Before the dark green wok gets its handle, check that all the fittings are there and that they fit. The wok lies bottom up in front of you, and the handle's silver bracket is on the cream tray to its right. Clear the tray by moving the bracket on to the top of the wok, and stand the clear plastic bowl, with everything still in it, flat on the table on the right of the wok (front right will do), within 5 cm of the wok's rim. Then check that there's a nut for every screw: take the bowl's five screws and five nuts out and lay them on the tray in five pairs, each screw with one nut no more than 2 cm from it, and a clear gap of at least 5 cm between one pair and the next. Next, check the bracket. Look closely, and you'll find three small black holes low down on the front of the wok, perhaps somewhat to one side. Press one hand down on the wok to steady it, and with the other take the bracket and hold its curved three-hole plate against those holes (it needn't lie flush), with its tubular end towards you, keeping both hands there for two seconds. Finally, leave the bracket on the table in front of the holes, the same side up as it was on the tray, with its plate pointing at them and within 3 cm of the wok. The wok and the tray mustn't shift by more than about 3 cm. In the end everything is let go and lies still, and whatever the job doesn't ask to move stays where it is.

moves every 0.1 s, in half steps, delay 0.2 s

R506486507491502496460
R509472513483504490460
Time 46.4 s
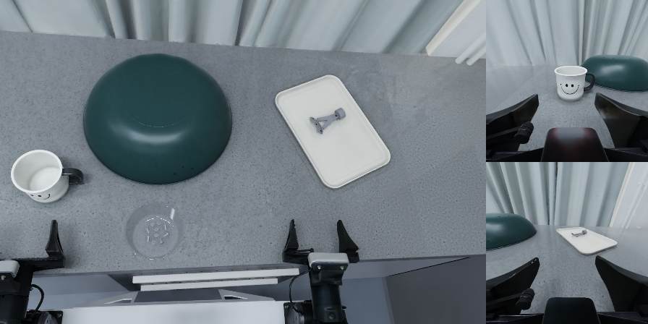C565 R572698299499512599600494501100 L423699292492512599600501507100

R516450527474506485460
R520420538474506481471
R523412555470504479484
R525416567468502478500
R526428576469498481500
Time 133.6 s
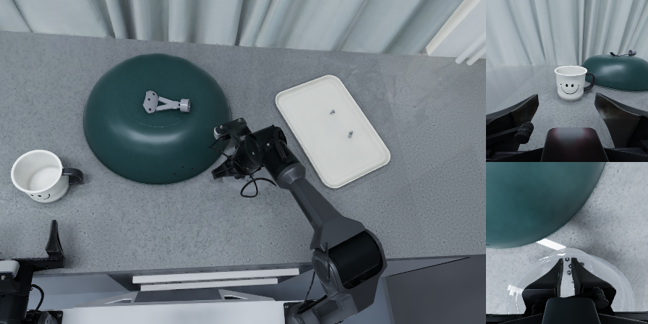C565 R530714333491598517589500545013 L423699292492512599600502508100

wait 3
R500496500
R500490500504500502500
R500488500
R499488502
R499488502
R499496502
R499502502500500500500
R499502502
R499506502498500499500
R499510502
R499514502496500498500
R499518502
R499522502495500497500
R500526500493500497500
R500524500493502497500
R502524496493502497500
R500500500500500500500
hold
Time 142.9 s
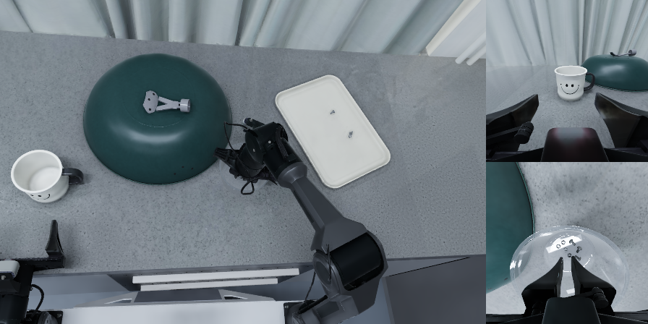C565 R532711328495600509595507469013 L423699292492512599600502508100

R502502496
R504502497
R504502497
R502502496
R502502496
R502502496
R502502496
R502502496
R504502497
R504502497
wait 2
R500504496497500501500
R500506496
R500510496496500500500
R497514496494500499500
R497516496494500499500
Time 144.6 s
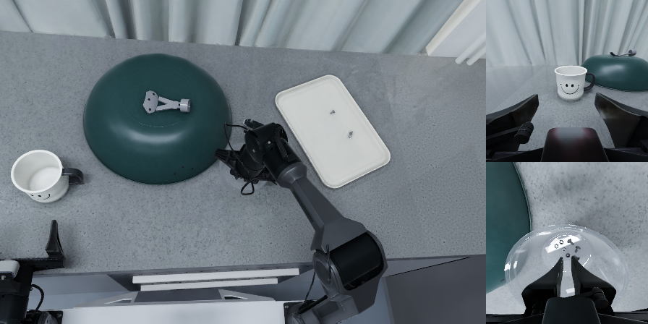C565 R533712328496600507595506469013 L423699292492512599600502508100

R497514496
R498512499496500500500
R497516496494500499500
R500500500500500500500
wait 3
R500496500
R500490500504500502500
R500488500
R498490499
R498490499
R498496499501500503500
R498502499499500502500
R498504499
R498508499498500499500
R498512499
R498516499496500500500
R498518499494500499500
R498522499493500497500
R498526499493500497500
R499526497492500498500
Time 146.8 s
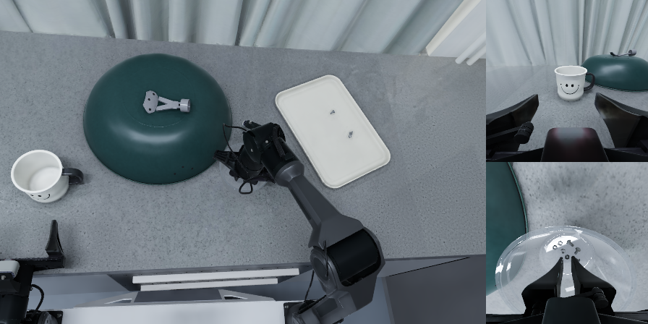C565 R532714328497600505595505468013 L423699292492512599600502508100

R499518497
R499518497
R499518497
R499518497
R499518497
R499518497
R499518497
R501518498496500498495
R501518498495500497495
R499518497494500499495
R499518497496500500495
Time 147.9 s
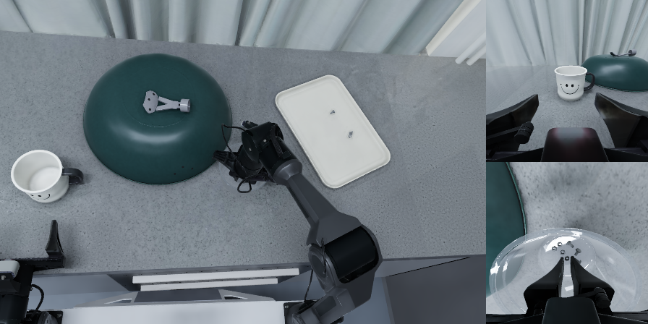C565 R532715328497600504595504468008 L423699292492512599600502508100

R499518497496500500495
R499518497496500500495
R499518497496500500495
R499498497501500503506
R499478497506500505500
R497456496514500509500
R496432498519500511500
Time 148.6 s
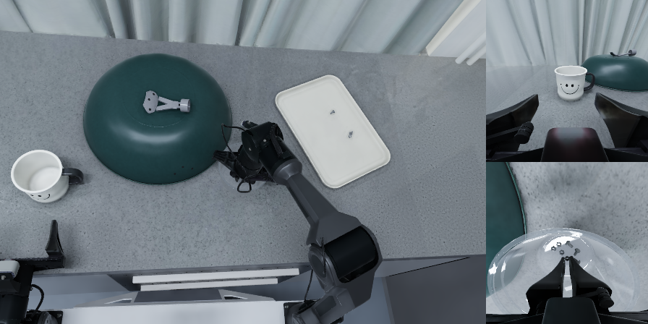C565 R533715328497600504595504468007 L423699292492512599600502508100

R492410498526500515500
R490400498527500517500
R489410499525500516500
R491424500523500513500
R490452502514500509500
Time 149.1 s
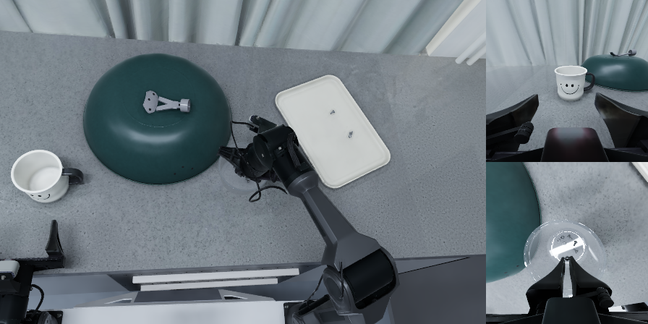C565 R533700327490598519594515469007 L423699292492512599600502508100

R489472504508500506500
R492482507506500505500
R492484507506500505500
R492486507506500505500
R492486507506500505500
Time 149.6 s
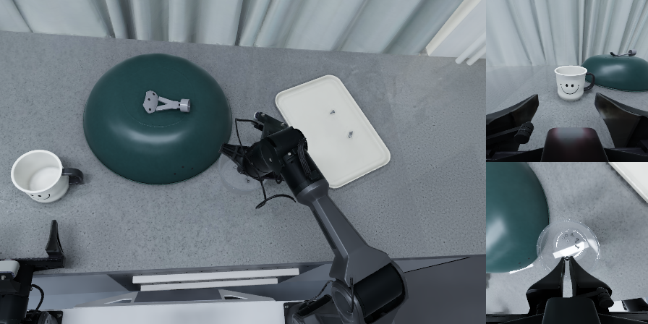C565 R532696326488597522594518470007 L423699292492512599600502508100

R491486509506500505500
R491486509506500505500
R491486509505500504500
R491486509505500504500
R492486507506500505500
R492488507506500505500
R491488509505500504500
R491490509505500504500
R492490507505500504500
R492490507505500504500
R491488509505500504500
R491490509505500504500
R492490507505500504500
R492490507505500504500
R491490509505500504500
R491490509505500504500
R491490509505500504500
R492490507505500504500
R492490507505500504500
R516488527508498502500
R539488548510498498500
R537488544510498498500
R542490551510498498500
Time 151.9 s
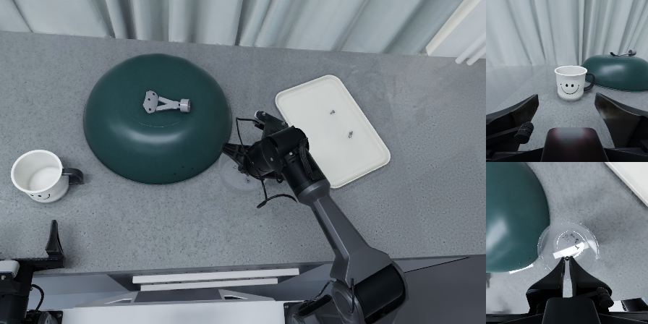C565 R535695328488597523594518471007 L423699292492512599600502508100

R550492557511496496500
R563490568512496494500
R564488570512494493500
R566488571514494493500
R567486569514494493500
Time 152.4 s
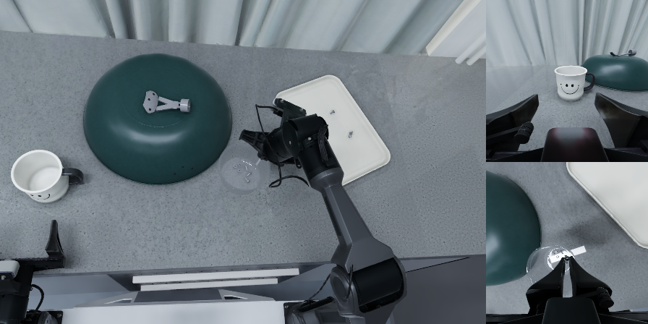C565 R546694338492596526595515473007 L423699292492512599600502508100

R568484570514496493500
R568482572514496493500
R566482571516496494500
R569480568517494493500
R569478568517494493500
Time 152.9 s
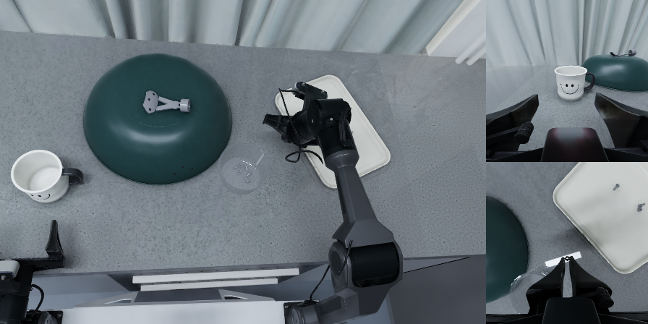C565 R560694350497595530597511476007 L423699292492512599600502508100

R568476570517496493500
R568474570517496493500
R569472568517496493500
R568470566518496491500
R570468562518496491500
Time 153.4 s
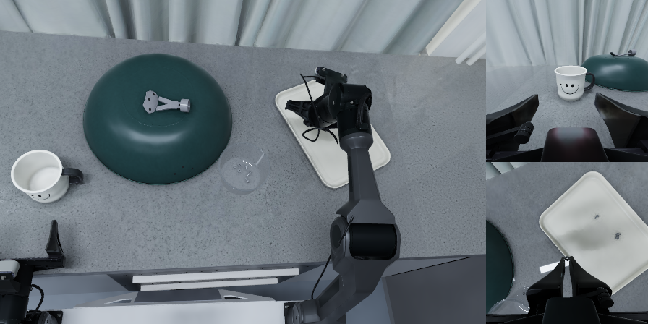C565 R574694363501594535598506480007 L423699292492512599600502508100

R570466562520496492500
R571464560520496492500
R567480559517496493500
R562494556512496493500
R540516541506496496500
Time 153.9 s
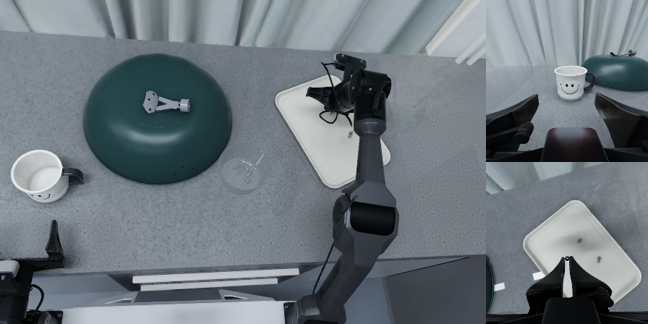C565 R588694375505592540598502482007 L423699292492512599600502508100

R523532526501498498500
R510524516502498501500
R507510514506500501500
R505498513511500501500
R504492515513500500500
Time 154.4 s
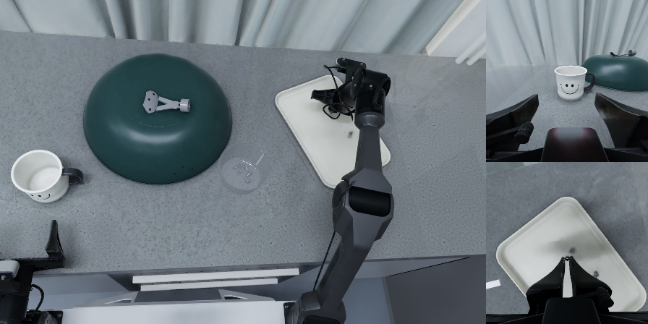C565 R593707378506594533599500484007 L423699292492512599600502508100

R507480514513500500500
R505470513513500500500
R505464513513500500514
R506462512515500501508
R506460512516500499500
